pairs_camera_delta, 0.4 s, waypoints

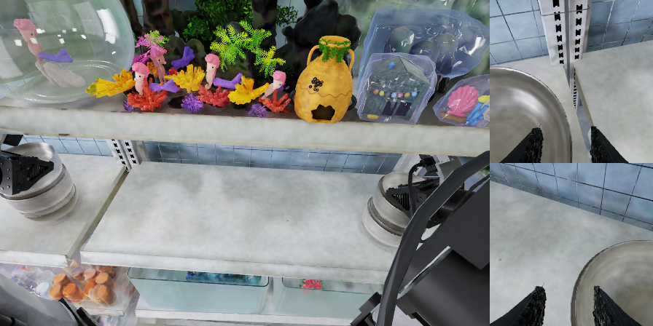R 314 60 506, -37 -11 92, 92 -20 34, 35. L -438 5 531, 24 -15 96, 95 22 -21, 36. Camera 555, 2 -73 -68

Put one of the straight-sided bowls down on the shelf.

R: position x=+4 y=+9 z=+16 rotation rx=-3.2 ry=+3.4 rz=-2.7 grip=-1 | L: position x=+0 y=+3 z=+3 rotation rx=-0.4 ry=-1.3 rz=+0.2 grip=-1
